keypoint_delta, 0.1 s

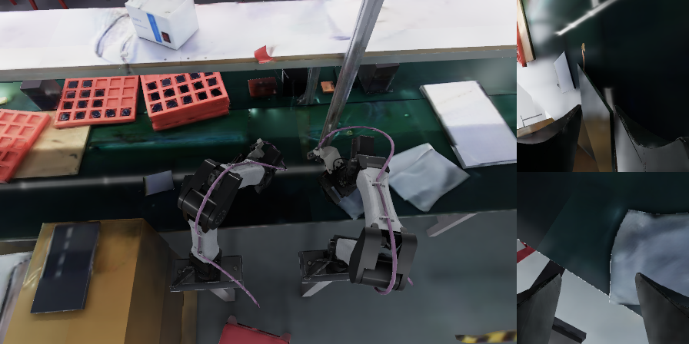R 240 846 396, -29 91 31, 75 1 66, 72. L -135 882 479, -65 53 55, 55 83 -14, 30. Camera 943, -1 87 49, 100 1 0

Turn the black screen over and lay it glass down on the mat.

R500500500497500497503500503 L511528498502502501495495497
